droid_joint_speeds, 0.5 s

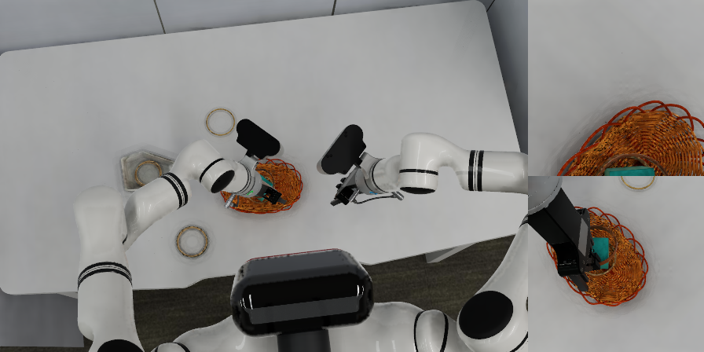R joints 51 69 -151 -108 61 55 31, 310 -146 163, 20 20 -96, 72 -69 1, 8. L joints -64 -107 147 57 -73 -47 -8, 341 -1 64, 8 -32 -94, -70 -70 18, 3. Camera 17 49 1366, 27 -3 -96, -12 -99 0

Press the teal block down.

[0.00, 0.00, 0.00, 0.00, 0.00, 0.00, 0.00, 0.88, 0.01, -0.03, 0.00, -0.05, -0.01, 0.02, 0.04, 1.00]
